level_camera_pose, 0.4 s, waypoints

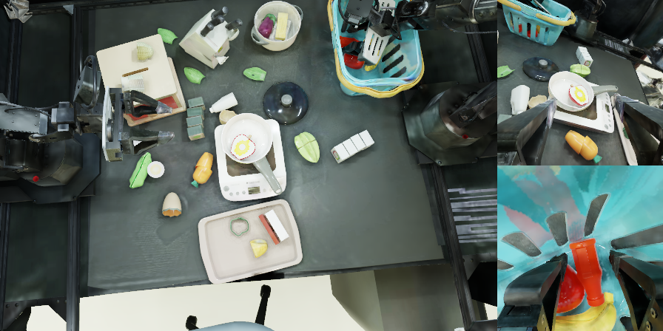R 243 749 481, -47 83 30, 31 -16 94, 44. L -160 596 210, 97 21 11, 19 -38 -91, 60. Camera 783, -1 98 21, 100 1 0
R561687370453583530531484594044 L460649302597521511519462409060

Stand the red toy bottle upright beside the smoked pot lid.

R560691370453583529531484594043
